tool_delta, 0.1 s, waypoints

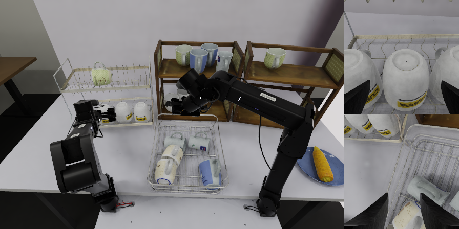R 21 470 562, -45 79 42, 89 36 28, 38. L -343 562 680, -10 42 90, 99 1 11, 87. Camera 704, 0 65 76, 100 0 0

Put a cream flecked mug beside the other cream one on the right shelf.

R463496507503476510501 L499500500500501500501
